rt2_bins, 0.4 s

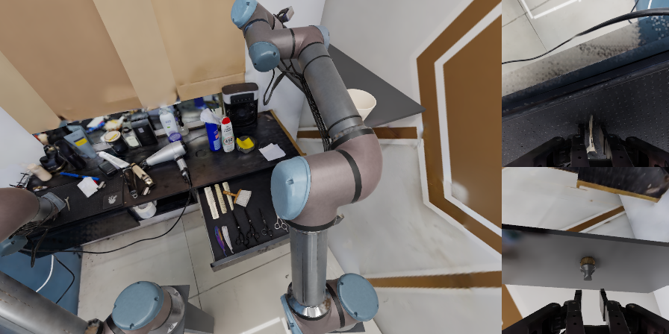R 723 -219 556, 41 -71 -58, 86 50 0, 26. L 390 884 17, 50 -2 -87, 4 100 0, 22. Camera -88 -5 921, 62 -2 -78, -3 -100 0

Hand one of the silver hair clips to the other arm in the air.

0 128 128 128 128 128 128 180 128 128 125 128 127 128 255
